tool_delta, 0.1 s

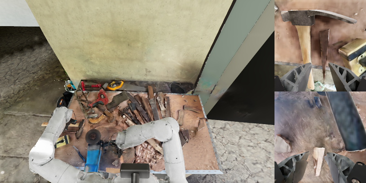R -124 1101 329, -21 98 3, 11 0 99, 36. L -570 1057 508, -29 95 10, -3 10 -99, 32. Camera 1174, 1 77 64, 100 -1 0

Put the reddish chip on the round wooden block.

R497512498498503509501 L500500500500500500501
